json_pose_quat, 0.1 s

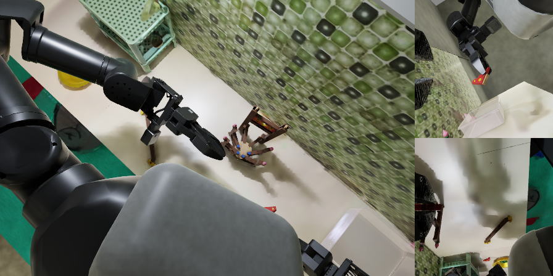R 173 -166 236, -2 77 -64, 19 63 75, 7. L 217 42 269, -1 -100 0, 50 0 -87, 21. Camera 160 37 851, 11 10 -99, 67 -74 0
{"right": {"position": [0.173, -0.166, 0.236], "rotation": [0.049, -0.083, -0.902, -0.420], "gripper": 0.007}, "left": {"position": [0.217, 0.042, 0.269], "rotation": [0.179, 0.183, 0.683, -0.684], "gripper": 0.021}}

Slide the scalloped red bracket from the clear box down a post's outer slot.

{"right": {"position": [0.180, -0.126, 0.241], "rotation": [0.035, 0.026, -0.872, -0.487], "gripper": 0.000}, "left": {"position": [0.217, 0.043, 0.269]}}
